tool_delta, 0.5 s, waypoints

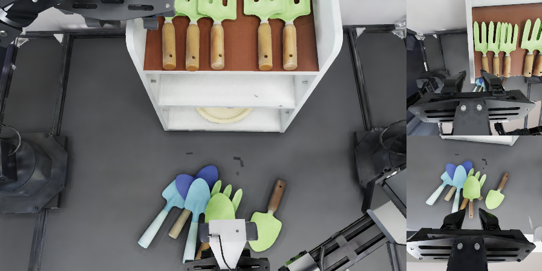R 29 672 -27, 1 91 42, 100 -2 2, 37. L -116 391 310, -1 94 34, 100 2 -3, 43. Camera 791, -2 95 31, 100 2 0

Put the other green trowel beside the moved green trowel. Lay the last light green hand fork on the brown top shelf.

R481493500502499500501 L499497505499500499501
